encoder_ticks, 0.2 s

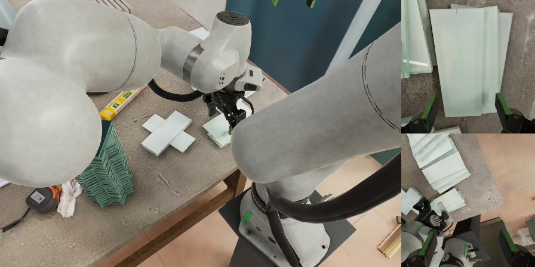R joints -13 -25 -30 -134 -5 107 -11, 299 -587 322, 2 16 -99, -44 -89 -15, 91. L joints -54 52 -19 -79 19 127 11, 275 -371 34, -1 1 -100, -100 -7 0, 85. Camera -122 -1 710, 48 -35 -80, -59 -81 1
1895,1766,1704,524,1996,3269,1920,91,1438,2637,1835,1149,2259,3496,2169,85

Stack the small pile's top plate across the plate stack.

1895,1766,1704,524,1996,3269,1920,91,1435,2668,1836,1189,2262,3492,2187,84
